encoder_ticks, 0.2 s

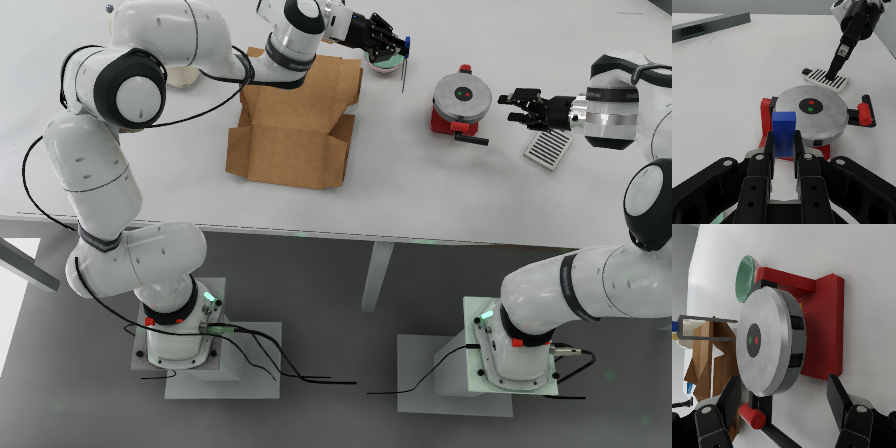R joints 19 -17 -34 -152 71 131 -52, 470 -355 124, 44 73 -52, -3 -56 -82, 72. L joints 17 29 -62 -107 -61 150 105, 560 -93 210, 6 -91 -42, -100 -7 0, 18. Camera -313 19 1129, 41 2 -91, 6 -100 1
2261,1858,1663,315,2859,3539,1451,72,2246,2374,1340,825,1356,3759,3247,18

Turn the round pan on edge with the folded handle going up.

2280,1915,1661,339,2906,3544,1436,72,2246,2374,1340,825,1356,3759,3247,0
